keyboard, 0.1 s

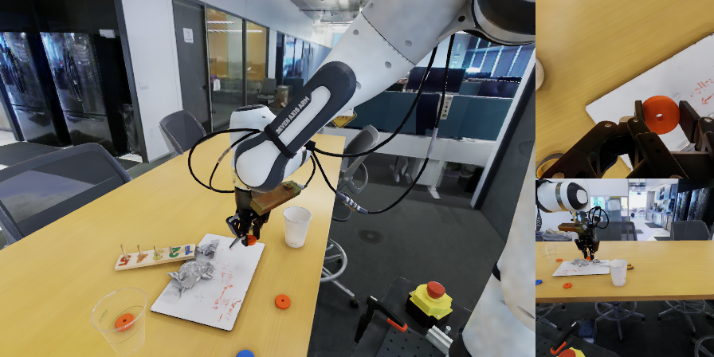R -30 444 569, 2 100 2, -71 2 -70, 37. Camera 547, 1 42 91, 100 -3 0

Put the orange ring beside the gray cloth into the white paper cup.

> d5 r2 w5 q1 x36
